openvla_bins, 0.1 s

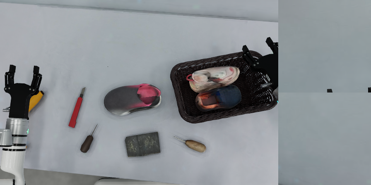R 331 -128 742, -26 -84 47, 95 -31 -3, 62. L -324 -62 751, 6 -99 15, 100 5 -9, 62. Camera 879, -3 -26 -97

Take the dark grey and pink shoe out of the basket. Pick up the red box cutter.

111 131 118 120 133 108 122 138 134 133 112 124 133 147
